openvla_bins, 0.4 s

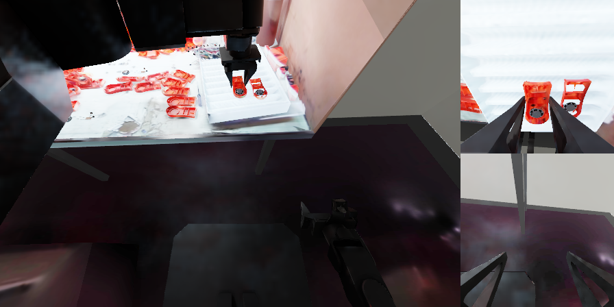R 289 168 501, 8 -45 89, 99 -8 -12, 99. L 24 -218 476, 0 49 87, 99 -14 8, 40. Base. Camera 353, -1 -50 -87

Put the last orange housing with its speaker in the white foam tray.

128 128 128 128 128 128 252 128 132 133 127 128 128 50 128 128 128
